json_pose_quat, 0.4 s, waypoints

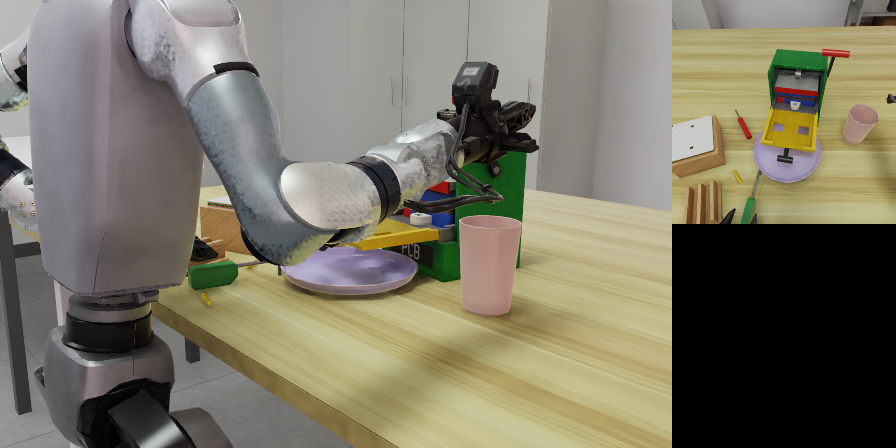R 371 -224 249, 97 -3 25, 4 100 -1, 0. L 140 118 55, 93 -18 -34, 19 98 1, 44. Camera -265 -676 291, 61 76 -22, 78 -62 0
{"right": {"position": [0.371, -0.224, 0.249], "rotation": [0.791, 0.008, 0.611, -0.018], "gripper": 0.000}, "left": {"position": [0.140, 0.118, 0.055], "rotation": [0.574, 0.080, 0.813, -0.053], "gripper": 0.044}}

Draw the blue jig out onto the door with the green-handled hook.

{"right": {"rotation": [0.791, 0.008, 0.612, -0.019]}, "left": {"position": [0.147, 0.117, 0.021], "rotation": [0.569, 0.076, 0.817, -0.055]}}
